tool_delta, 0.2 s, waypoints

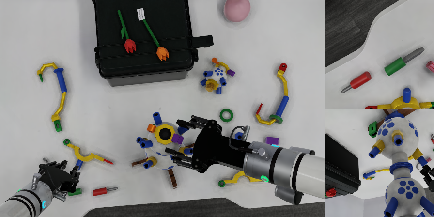R 32 715 142, -80 49 33, -38 0 -93, 50. L -209 906 112, 20 86 46, -92 -1 40, 24. Camera 977, 0 96 27, 100 0 0

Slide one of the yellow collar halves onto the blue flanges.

R500500500500500500501 L512497523500500500499
